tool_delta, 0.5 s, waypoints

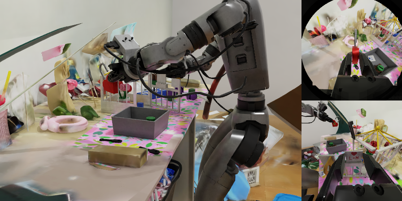R 47 241 1348, -68 10 -73, -73 3 68, 41. L -97 182 972, -61 42 67, 74 0 67, 16. Camera 368, 0 24 97, 100 0 0

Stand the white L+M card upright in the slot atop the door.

R494500499499498501495 L500501500500500500484
